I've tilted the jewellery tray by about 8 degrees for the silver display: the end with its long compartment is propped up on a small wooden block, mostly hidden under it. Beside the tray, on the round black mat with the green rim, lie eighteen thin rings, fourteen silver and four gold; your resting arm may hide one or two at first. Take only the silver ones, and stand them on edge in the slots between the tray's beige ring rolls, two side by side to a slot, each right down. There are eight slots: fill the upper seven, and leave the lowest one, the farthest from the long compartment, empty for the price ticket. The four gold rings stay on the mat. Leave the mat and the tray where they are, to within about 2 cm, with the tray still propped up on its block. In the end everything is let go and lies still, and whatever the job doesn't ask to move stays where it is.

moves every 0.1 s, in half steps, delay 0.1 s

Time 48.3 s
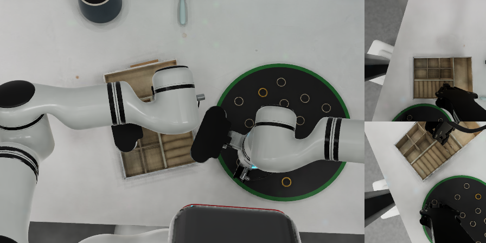C579 R529766283500600500544500590024e578664276 L487757308497599514478486596001e443672287

hold
R498502500500500498495 L498506502500500500506
R498502500500500498495 L498512502
R498504500500500500492 L500514502
R500504500500500500492 L500512502
R500502500500500500494 L500506500
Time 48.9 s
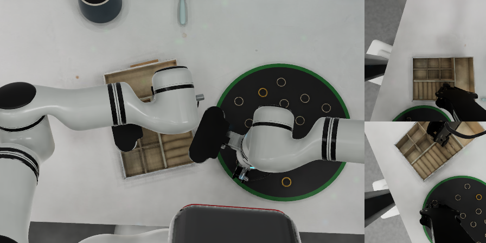C579 R529767283501600500543500590018e578664276 L487759309497599514478486596001e443672287

R502502500500500500495
R502502500500500500495
R500502500500500500506
hold
hold
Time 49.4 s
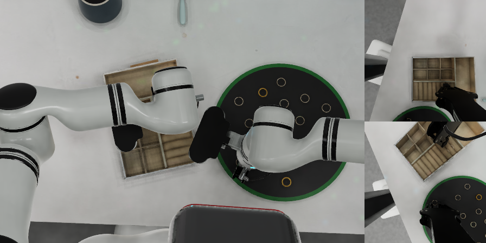C579 R529767283501600500543500590018e578664275 L487760309497599514478486596001e443673287

R500490500500500506500 L502496500500500500514
R500478500503498512500 L502492500500500500509
R496474498503498520500 L502472496494496494505
R490476495506500524500 L504456494487490489500
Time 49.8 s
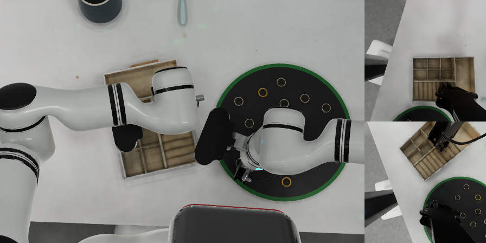C579 R528764282494600500542502591018e583664275 L487758308498599512477488597011e443672287

R485482491506500526500 L503456484483484485500
R479486487506498526500 L508462469481482481500
R479490485508500524500 L511476455477480482500
R477492485508500524500 L513486449477480482500
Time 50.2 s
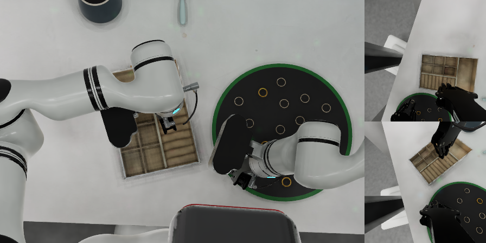C579 R524761280476597505540506591018e595664269 L490750303510600500466503594011e437671287

R477494484508502524500 L516492443477480482500
R477494485510502523500 L518496443477478482500
R475494484510504523500 L520500445475478484500
R477494485512504523500 L520502445475478484500
